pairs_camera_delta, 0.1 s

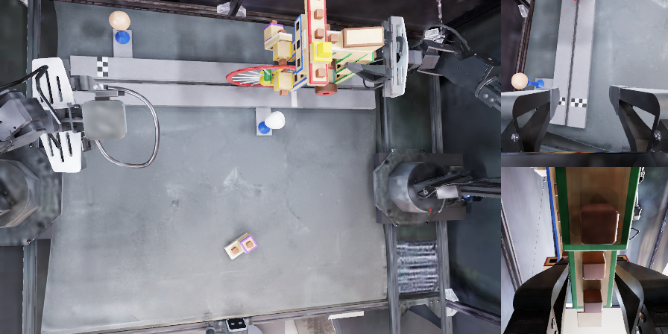R 191 -215 704, -98 2 -21, 3 100 -2, 31. L -239 -92 587, 26 -25 93, 5 97 24, 50. Camera 870, 27 -7 -96

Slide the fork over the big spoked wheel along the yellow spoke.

R: position x=-4 y=+0 z=+10 rotation rx=-0.7 ry=-0.1 rz=-0.7 grip=-31 | L: position x=+0 y=+0 z=+0 rotation rx=+0.0 ry=+0.0 rz=+0.1 grip=+1
